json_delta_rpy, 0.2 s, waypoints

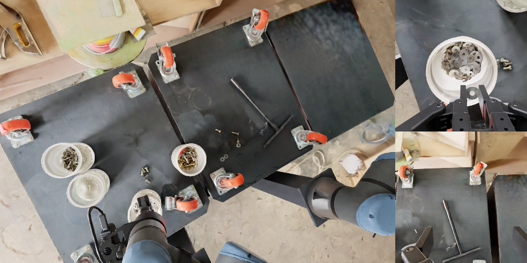R 370 -339 561, 50 2 -86, -1 -100 -3, 88. L 286 296 186, -1 0 -100, 98 -18 -1, 17. Camera 456 212 829, -3 -23 -97, -43 -87 22

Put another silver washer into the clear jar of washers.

{"left": {"position": {"x": -10.1, "y": 19.0, "z": -3.0}, "rotation": {"roll": 0.1, "pitch": 0.1, "yaw": 0.0}, "grip": 0.00}}
